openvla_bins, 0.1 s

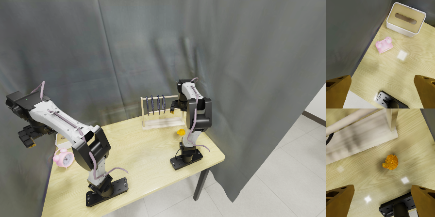R 115 35 935, -5 68 73, 98 18 -10, 83. L -512 122 622, -38 57 73, 59 -45 67, 94. Camera 787, 0 -79 -62

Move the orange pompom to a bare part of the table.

132 142 134 119 142 139 222 125 132 124 127 123 125 255
